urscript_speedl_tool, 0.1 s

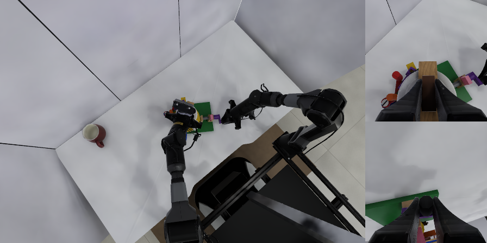R 207 966 198, -48 84 -25, 11 -22 -97, 17. L 20 811 206, 23 71 66, 95 -1 -32, 16. Camera 1022, 0 98 20, 100 0 0

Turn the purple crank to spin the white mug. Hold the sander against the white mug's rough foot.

speedl(in_tool([-0.020, -0.017, -0.021, 0.07, 0.01, -0.02]), a=5) # right
rq_move(231) # right
speedl(in_tool([0.000, 0.000, 0.000, 0.00, 0.00, 0.00]), a=5) # left
rq_move(255) # left
